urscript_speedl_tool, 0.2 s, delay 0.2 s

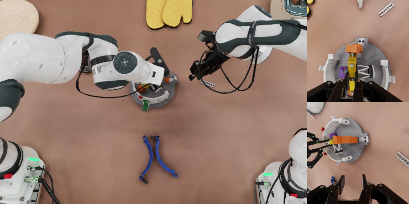R 167 928 494, -48 86 -20, 80 52 29, 42. L -10 985 517, 23 92 32, 48 18 -86, 16. Camera 1090, 0 92 38, 100 0 0

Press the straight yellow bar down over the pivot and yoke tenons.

speedl(in_tool([0.000, 0.000, 0.000, 0.00, 0.00, 0.00]), a=5) # right
rq_move(133) # right
speedl(in_tool([-0.004, -0.020, 0.002, -0.62, 0.01, 0.15]), a=5) # left
rq_move(255) # left
